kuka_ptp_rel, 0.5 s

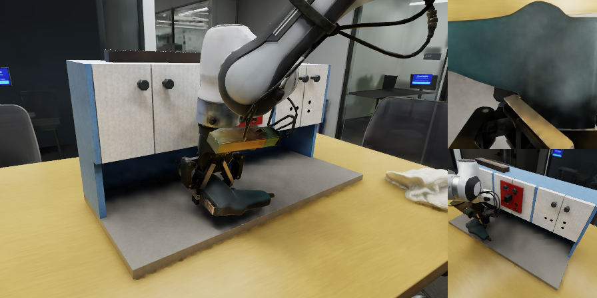R joints 9 28 19 -114 -16 146 34, 557 293 60, 7 5 -100, -8 100 5, 68. Camera 43 545 360, 83 -46 -31, -47 -88 3

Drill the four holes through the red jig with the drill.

PTP_REL {A1 0.56, A2 2.25, A3 -0.66, A4 1.81, A5 -0.61, A6 0.40, A7 0.18}
GRIP(28.8)
